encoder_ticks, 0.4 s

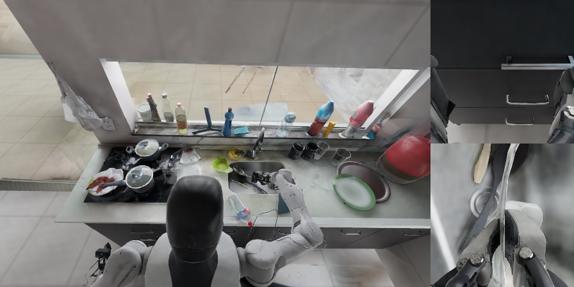R joints -25 -24 32 -74 -76 -57 2, 541 -388 207, 46 43 -78, 89 -17 43, 3. L joints -37 53 83 -79 54 -13 55, 153 505 66, 98 -1 -20, -1 -100 0, 100. Camera -114 -54 1291, 67 -2 -74, 0 -100 3
1765,1773,2407,1209,1187,1396,2072,3,1632,2651,2995,1144,2663,1898,2669,100

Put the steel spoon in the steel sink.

1902,1590,2109,1536,948,1411,1713,0,1632,2651,2995,1144,2663,1898,2669,100
